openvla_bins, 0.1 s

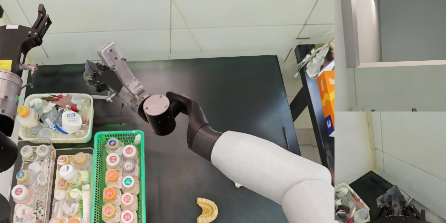R -184 -111 892, -67 -48 57, 72 -62 31, 14. L -265 -177 607, 0 -91 42, 100 0 0, 71. Camera 897, 0 -44 -90

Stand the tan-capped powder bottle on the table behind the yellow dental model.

131 130 120 124 132 128 47 128 128 128 128 128 128 255
